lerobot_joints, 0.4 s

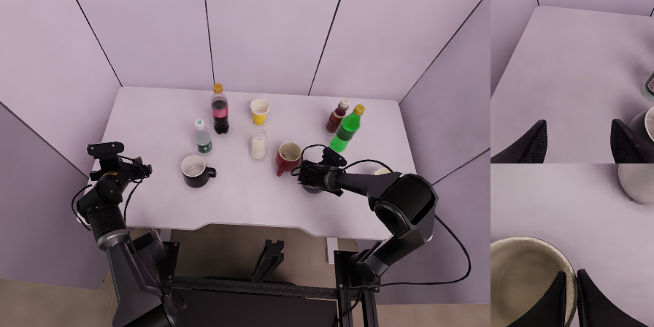R joints 42 100 -45 -42 56 115, 260 -224 87, 31 -47 -83, -71 -69 13, 7. L joints 34 37 -31 -25 44 32, 210 367 243, 73 15 -66, 19 -98 -1, 49. Camera -125 46 925, 46 0 -89, 5 -100 2
{"right_j1.pos": 42.2, "right_j2.pos": 100.4, "right_j3.pos": -45.3, "right_j4.pos": -42.3, "right_j5.pos": 55.6, "right_j6.pos": 114.6, "right_grip.pos": 7, "left_j1.pos": 33.9, "left_j2.pos": 36.9, "left_j3.pos": -31.4, "left_j4.pos": -24.7, "left_j5.pos": 43.8, "left_j6.pos": 31.5, "left_grip.pos": 50}

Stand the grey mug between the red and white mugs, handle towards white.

{"right_j1.pos": 42.3, "right_j2.pos": 100.7, "right_j3.pos": -44.2, "right_j4.pos": -42.3, "right_j5.pos": 55.4, "right_j6.pos": 115.0, "right_grip.pos": 46, "left_j1.pos": 33.9, "left_j2.pos": 36.9, "left_j3.pos": -31.4, "left_j4.pos": -24.7, "left_j5.pos": 43.8, "left_j6.pos": 31.5, "left_grip.pos": 50}
